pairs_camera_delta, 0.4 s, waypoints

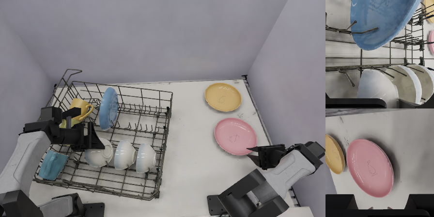R 350 177 767, -12 -2 99, 5 100 3, 25. L -262 160 756, 59 16 79, 80 -24 -55, 62. Camera 844, 0 -57 -82

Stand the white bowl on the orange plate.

R: position x=-3 y=-5 z=-2 rotation rx=+1.4 ry=-0.3 rz=-0.2 grip=-1 | L: position x=+5 y=-5 z=-6 rotation rx=+1.6 ry=+3.4 rz=-0.4 grip=-40
